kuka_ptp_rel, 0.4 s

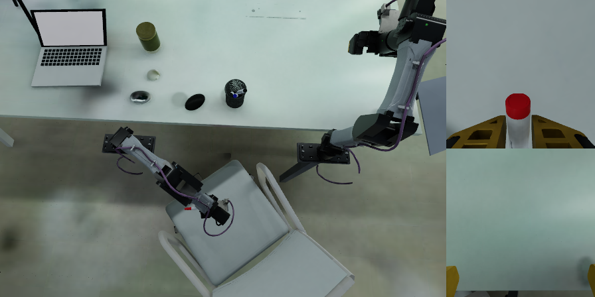R joints -14 78 98 -84 -7 -12, 277 -449 314, 46 1 -89, 0 -100 -1, 93. L joints -124 166 95 -23 3 -41, -228 80 -262, 0 9 -100, -99 -13 -1, 15. Camera -273 -3 1028, 26 1 -97, 5 -100 0

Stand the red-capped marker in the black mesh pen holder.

L: PTP_REL {A1 1.24, A2 -5.13, A3 -4.02, A4 -0.76, A5 -0.02, A6 0.24}
L: GRIP(8.9)
